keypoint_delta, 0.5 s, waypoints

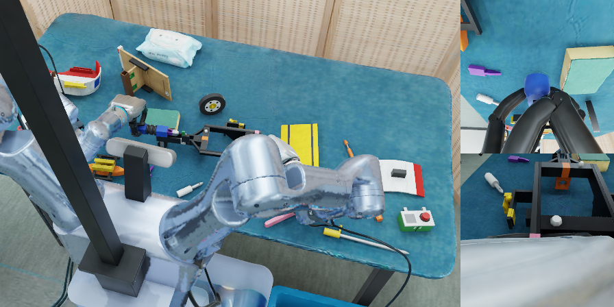R 67 1023 735, -89 45 7, 8 0 100, 4, tips -3 101 102, -23 107 135, -25 80 84, -39 82 69, -57 80 62. L -239 987 813, 47 88 -8, 14 1 99, 23, tips 25 94 112, 55 113 139, 46 80 85, 53 84 62, 67 80 48. Camera 1058, 1 80 59, 100 -1 0

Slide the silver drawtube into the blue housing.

R500500500501500505500500496t500500500i500500500 L508499499494500477501501523t500500500i500499500
